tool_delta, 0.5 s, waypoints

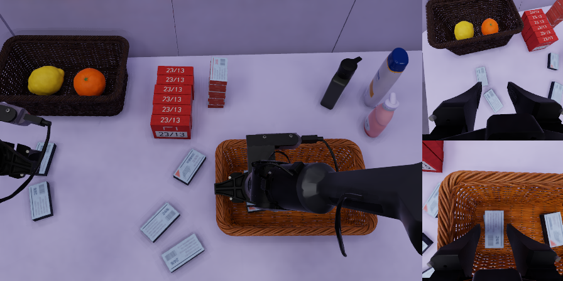R 87 642 240, -1 94 35, 100 0 4, 53. L -343 550 269, 15 86 49, 96 -1 -28, 54. Camera 685, 0 88 47, 100 0 0

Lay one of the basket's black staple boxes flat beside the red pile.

R499501504500500500479 L500500500500500500501
